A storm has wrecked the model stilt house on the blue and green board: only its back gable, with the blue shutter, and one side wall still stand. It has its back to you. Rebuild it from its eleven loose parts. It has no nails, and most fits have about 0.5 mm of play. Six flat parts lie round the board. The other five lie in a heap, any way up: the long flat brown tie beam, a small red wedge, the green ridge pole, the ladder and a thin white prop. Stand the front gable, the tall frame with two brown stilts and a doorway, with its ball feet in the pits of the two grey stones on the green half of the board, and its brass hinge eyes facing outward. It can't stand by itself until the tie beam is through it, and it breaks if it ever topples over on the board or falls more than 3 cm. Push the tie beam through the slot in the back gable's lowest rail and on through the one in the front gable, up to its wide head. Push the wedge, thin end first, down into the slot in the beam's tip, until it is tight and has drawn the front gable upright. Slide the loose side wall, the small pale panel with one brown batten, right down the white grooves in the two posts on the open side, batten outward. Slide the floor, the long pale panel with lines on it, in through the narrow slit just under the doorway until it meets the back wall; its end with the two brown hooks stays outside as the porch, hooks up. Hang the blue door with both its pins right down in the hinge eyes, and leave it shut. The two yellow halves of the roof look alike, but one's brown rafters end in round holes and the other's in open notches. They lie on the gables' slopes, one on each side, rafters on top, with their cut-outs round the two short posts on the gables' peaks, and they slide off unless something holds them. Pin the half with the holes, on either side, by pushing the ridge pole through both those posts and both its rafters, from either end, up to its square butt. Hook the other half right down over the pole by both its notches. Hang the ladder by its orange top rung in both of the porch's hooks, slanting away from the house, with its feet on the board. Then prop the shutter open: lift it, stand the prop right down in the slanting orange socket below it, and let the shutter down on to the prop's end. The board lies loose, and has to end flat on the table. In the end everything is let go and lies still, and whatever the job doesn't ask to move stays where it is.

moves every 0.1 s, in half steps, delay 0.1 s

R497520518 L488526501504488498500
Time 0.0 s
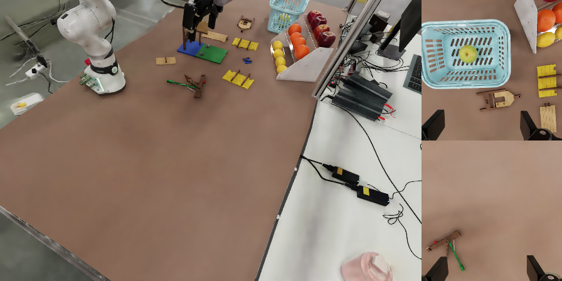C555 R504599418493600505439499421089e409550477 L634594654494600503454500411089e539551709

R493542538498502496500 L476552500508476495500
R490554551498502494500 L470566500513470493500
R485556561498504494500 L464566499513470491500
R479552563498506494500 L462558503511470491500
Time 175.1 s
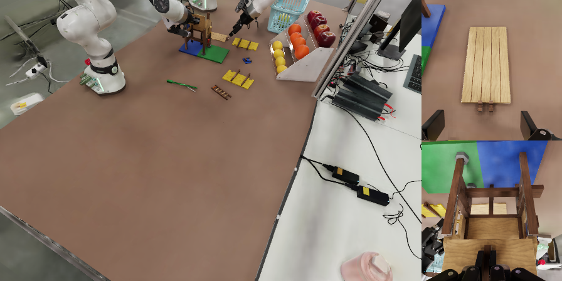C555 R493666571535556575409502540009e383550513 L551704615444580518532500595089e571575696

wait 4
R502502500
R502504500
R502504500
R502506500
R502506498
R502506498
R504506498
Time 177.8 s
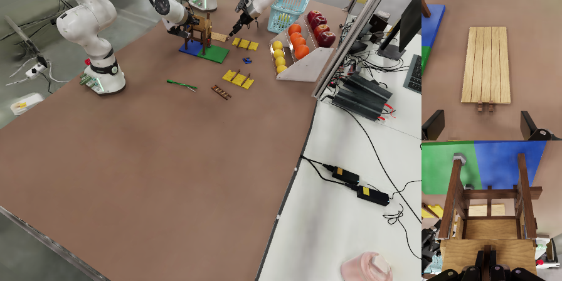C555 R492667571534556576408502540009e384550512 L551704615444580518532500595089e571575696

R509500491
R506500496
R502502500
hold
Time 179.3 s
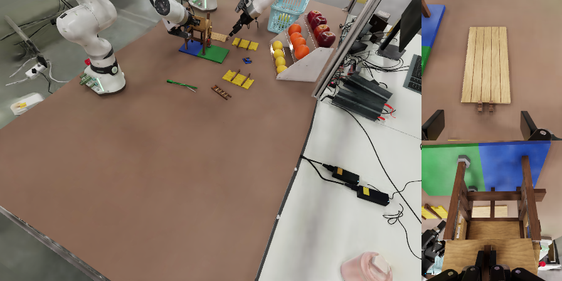C555 R493667570535557575408503540009e385550512 L551704615444580518532500595089e571575696

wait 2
R492500505500500504491
R487500509
R481500511502498504491
R481500513
R481500511
R481500511
R481502511
R481502511
R483504511
R485504509
R489504507
R492506505
R492506505
R492506505
R492506505
R492506505
R492506505
R492504505
R492504505
R492504505
R492504505
R492504505
R492504505
R492504505
R492504505
R494504504502498506491
R496504504502498506491
R496506504502498506491
R496508504502498506491
R496510504502498506491
R496514504502498506491
R496516504502498506491
R496518502502498506491
R496518502500498506491
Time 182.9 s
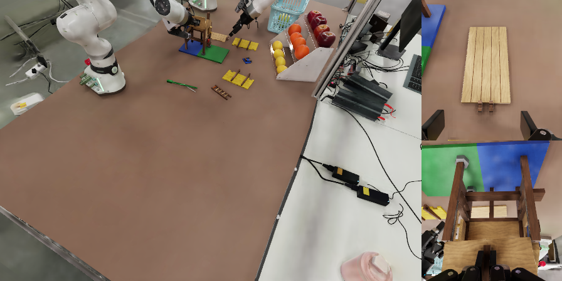C555 R493668571534556575409502540009e386550512 L551704615444580518532500595089e571575696

R494518502
R494518502
R494518500
R494518500
R494518500
R494518500
R494518500
R494518500
R494518500
R494518500
R494518500
R494518500
R493510510500498506491
R491504517502498506491
R497504518502498506491
R503504516502498506491
R505504510502498506491
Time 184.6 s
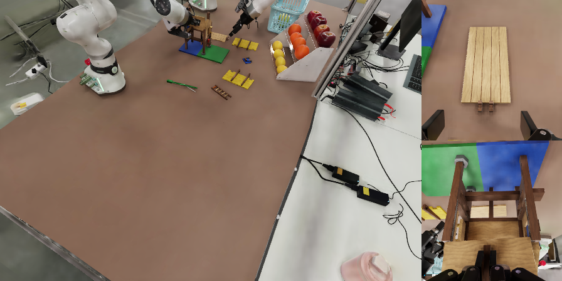C555 R494668571534556575409501540009e387549511 L551704615444580518532500595089e571575696

R508506505502498506491
R506508494500498506491
R505508488
R501508482
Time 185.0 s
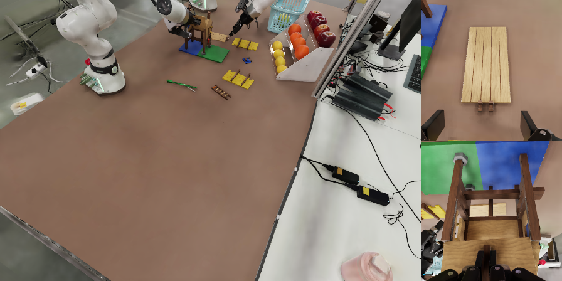C555 R494667572533556576408501540009e388549511 L551704615444580518532500595089e571575696

R497508480
R492508479
R488508479
R483510481
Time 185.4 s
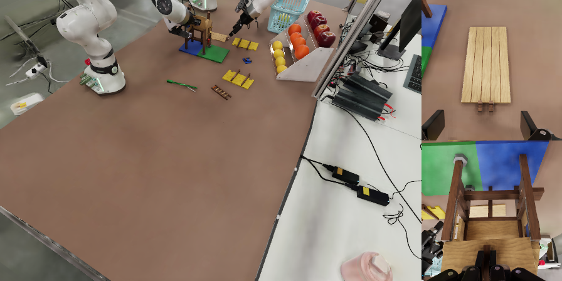C555 R494668572533557576408501540009e388549511 L551704615444580518532500595089e571575696

R479508484
R479508490
R476508496
R478510500
R479510506
R485510509
R489510511
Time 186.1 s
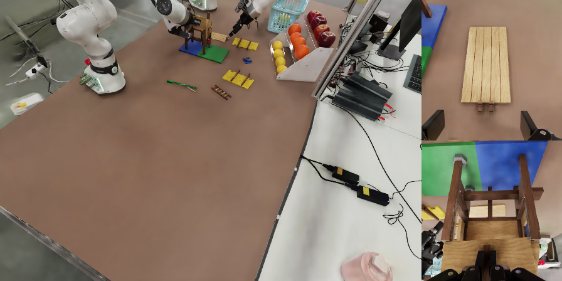C555 R494668572533556576408500540009e387549511 L551704615444580518532500595089e571575696

R492510505
R492510499
R492510495
R492510495
R492510495
R492510495
R492510495
R492510495
R492510495
R492510495
R492510495
R492510495
R492510495
R492510495
R492510495
R492510495
R492492497
R492472499502498506491
R492472499502498506491
R492474501
R492484501
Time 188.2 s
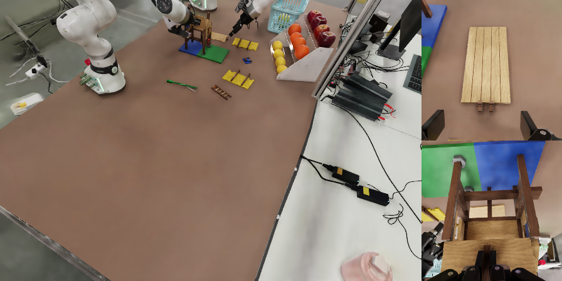C555 R493667572532558575409498540009e386549511 L551704615444580518532500595089e571575696

R494492500
R494492500
R494494500
R496494500
R496494500
R496494500
R496492500
R496492500
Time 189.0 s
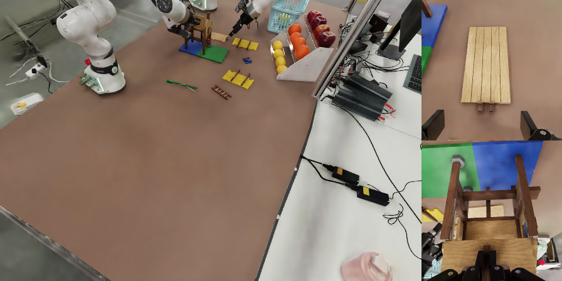C555 R493667572532558575408498540009e386549511 L551704615444580518532500595089e571575696

R498492498
R502492496
R504492494
R507494492
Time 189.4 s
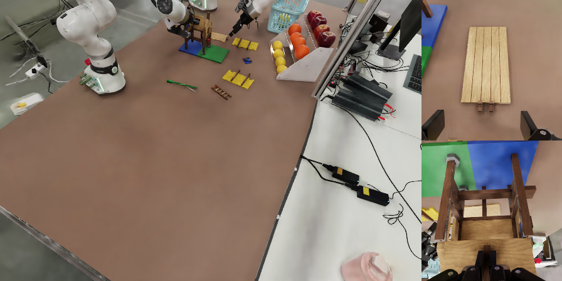C555 R492667573530557577408497539009e386549511 L551704615444580518532500595089e571575696

R507494492
R507498492
R504500494
R502502496
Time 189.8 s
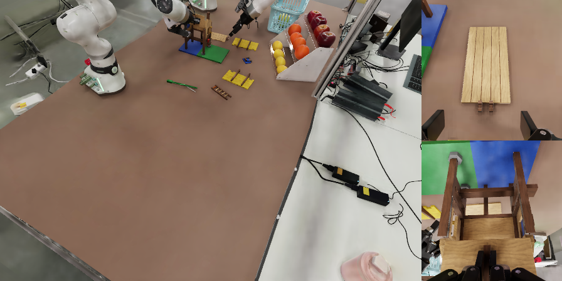C555 R493666572531557577408498539009e385550512 L551704615444580518532500595089e571575696

R500502496
R500502496
R502502498
hold
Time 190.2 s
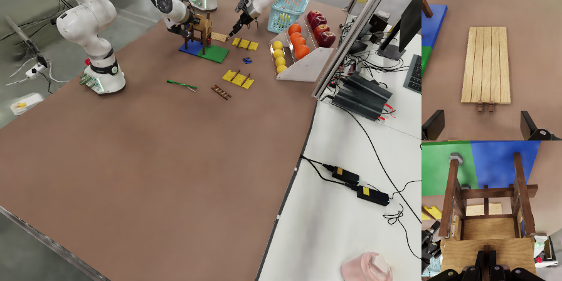C555 R493666572531557576408498539009e385550512 L551704615444580518532500595089e571575696

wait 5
R500502502
hold
R500504502
R500506502
R500508502
R500508502
R500508502
R500510502
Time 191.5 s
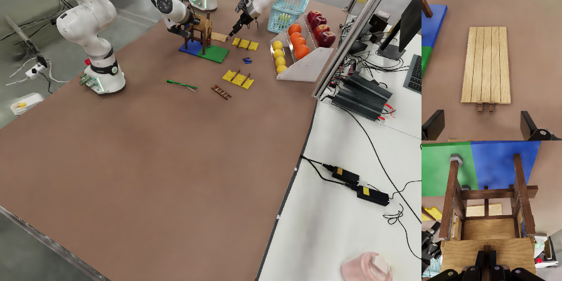C555 R492666572531557576408497539009e385550512 L551704615444580518532500595089e571575696

R502510502
R502508500
R502506500
R504506500
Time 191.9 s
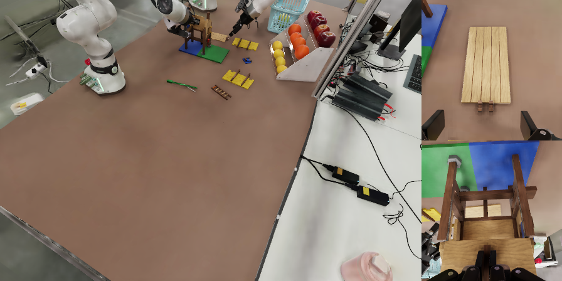C555 R492667572530557576408497539009e385550512 L551704615444580518532500595089e571575696

R504506500
R502506500
R504504500
R504502500
R504502500
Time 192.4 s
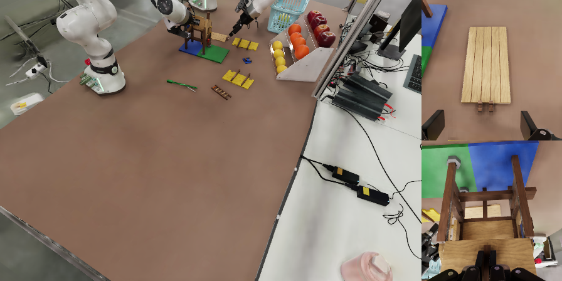C555 R492667572530557577408496539009e386550511 L551704615444580518532500595089e571575696

R504502500
R504502500
hold
hold
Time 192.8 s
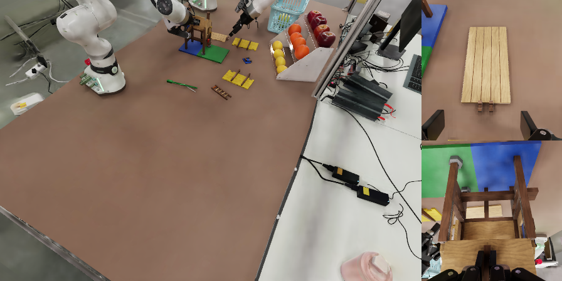C555 R492668571531557576408498539009e386549511 L551704615444580518532500595089e571575696

hold
R500496502
R500496502
R500496502
R500498502
R502502502
R502504502
R500504502
R500506502
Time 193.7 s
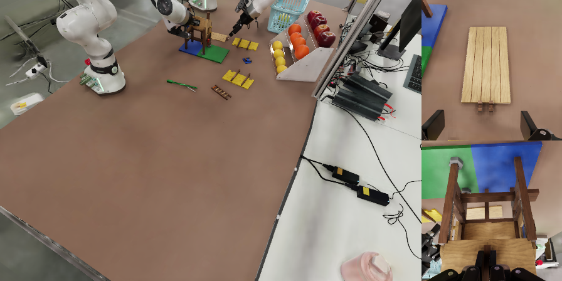C555 R493668572531557576408498539009e387549511 L551704615444580518532500595089e571575696

R500506502
R500506504
R500506504
R500504504
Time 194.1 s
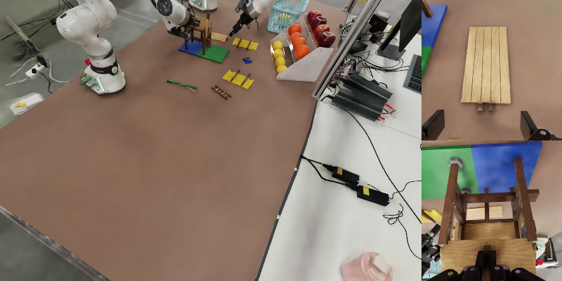C555 R493668571531557576408498539009e388549511 L551704615444580518532500595089e571575696

R500504504
R500502504
R500502502
hold
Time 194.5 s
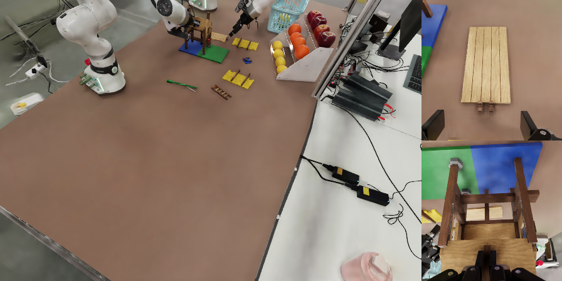C555 R492669572531557576408498539009e388549510 L551704615444580518532500595089e571575696

hold
hold
hold
hold
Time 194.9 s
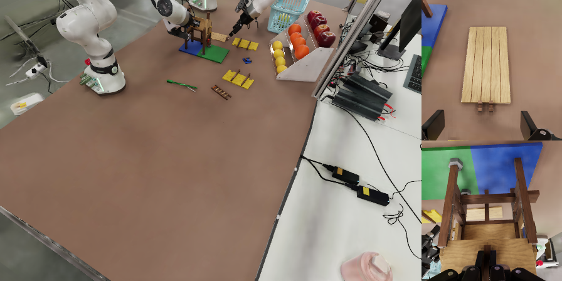C555 R493669572531557576408498539009e389549510 L551704615444580518532500595089e571575696

hold
R500510502500500498491
R500522504
R500534502
R500540502
R500542502
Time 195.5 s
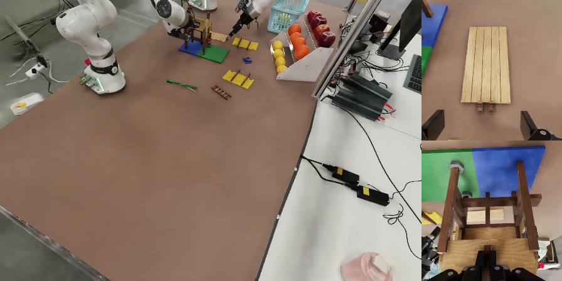C555 R493672572532557576408499540009e392549509 L551704615444580518532500595089e571575696

R500544500
R500544500
R500542500
R500534500
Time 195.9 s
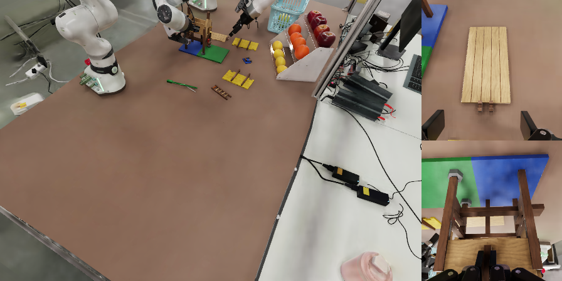C555 R493677572532557576408499540009e402549503 L551704615444580518532500595089e571575696

R500530500
R500526500
R500524498
R500524498
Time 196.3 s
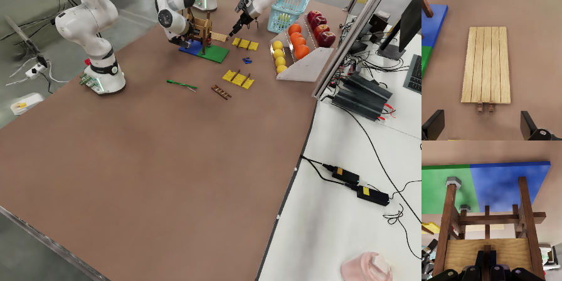C555 R493682572532557576408499540009e411550496 L551704615444580518532500595089e571575696

R500520498
R500518498
R500516498
R500512498
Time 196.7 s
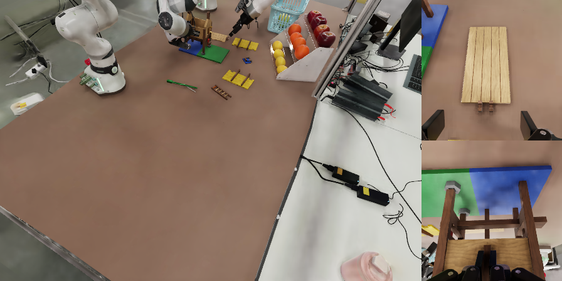C555 R493683572532556576408498540009e415551493 L551704615444580518532500595089e571575696

R500510498
R500508496
R500508496
R498508496
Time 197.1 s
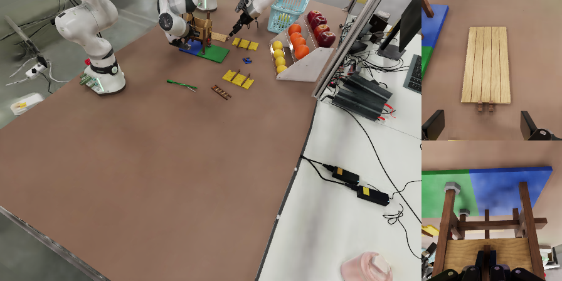C555 R493684572532556576408498539009e416552491 L551704615444580518532500595089e571575696

R498508496
R498508496
R498508496
R498508496
R498508496
R498508496
R498508496
R498508496
R498504498
R500500500
R500500500500500500514
R500500500500500500505
R500500500500500500505
hold
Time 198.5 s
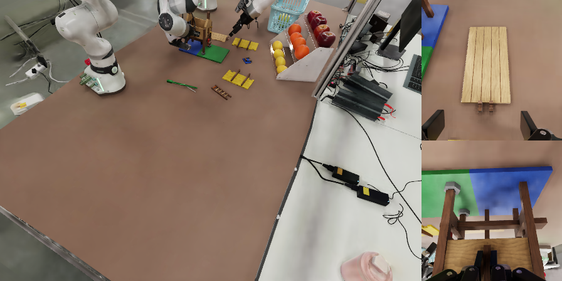C555 R493684573532556577408498539012e416552491 L551704615444580518532500595089e571575696

hold
hold
hold
hold
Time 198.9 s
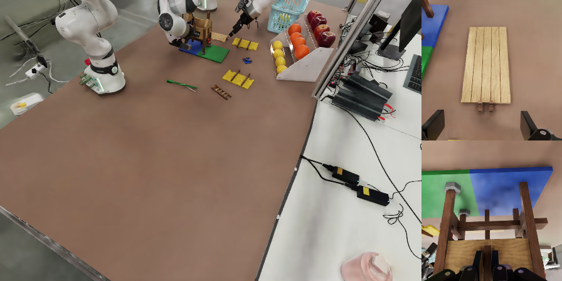C555 R493684573532556576408498539013e416552491 L551704615444580518532500595089e571575696

hold
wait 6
L484508505
L465518511
L453526517
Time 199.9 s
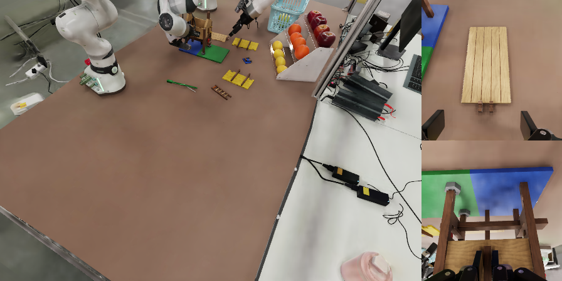C555 R493684573532556576408499539013e416552492 L550705615444580518532501595089e571575696

L449528518
L452526519
L461520515
L471520510
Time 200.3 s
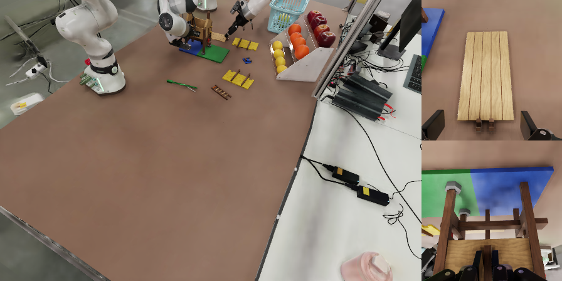C555 R493684573532556576408499539013e416552492 L543709617443580518532502595089e571576696

L481518507
L486518505502496496500
L490520503504496496500
L490522505504498496500
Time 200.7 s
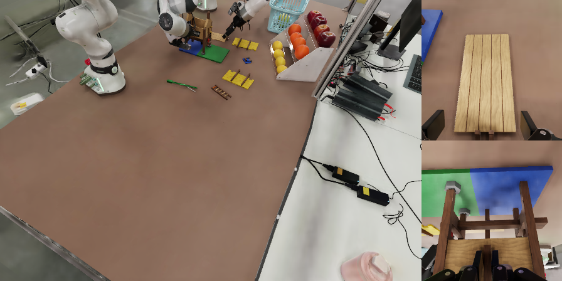C555 R493684573532556577408499539013e416551492 L540711618442580517532502595089e572576695

L492524505504498496500
L496522504504500494500
L500516504504500494500
L502512504504500494500
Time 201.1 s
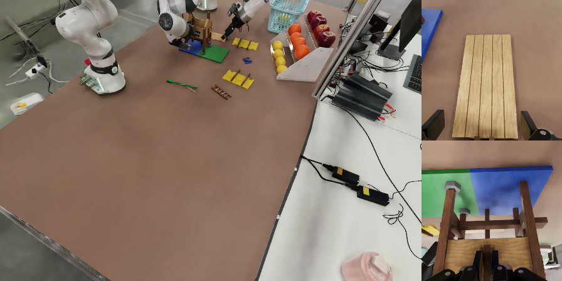C555 R493684573532556577408498539013e416551492 L539713618442579517531503595089e572577695

L504510504502500494500
L504510504502500494500
L504510504504500494500
L504508504504500494500
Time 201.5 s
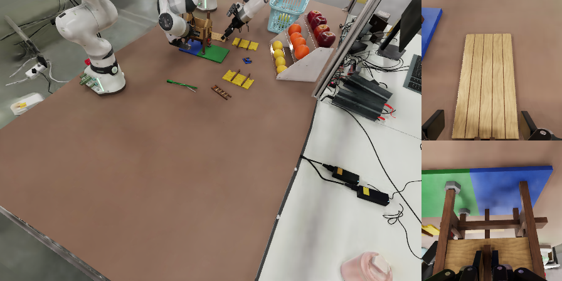C555 R493684573532556577408498539013e416551492 L539713619442580517531502595089e572577695

L502504502
hold
L504498500
L506498500
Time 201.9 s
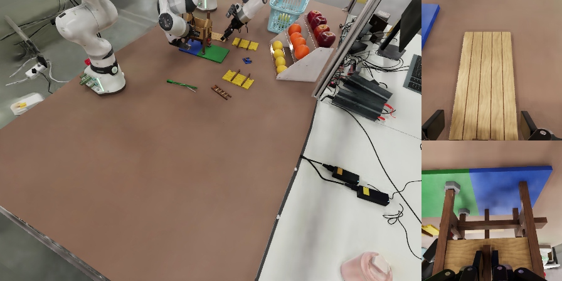C555 R493684573532556577408498539013e416551492 L538714619443580518531500595089e572577694

L506496500
L506496500
L504496500
L502496500
hold
